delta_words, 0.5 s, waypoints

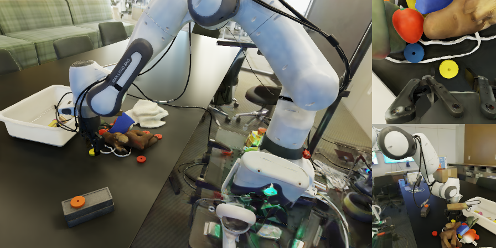R -286 583 675, 1 100 0, 76 0 -64, 56. Camera 604, 7 52 85, 99 -14 0

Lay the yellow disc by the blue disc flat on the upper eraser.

R left 1 down 7 cw 1 tipleft 1 close 40
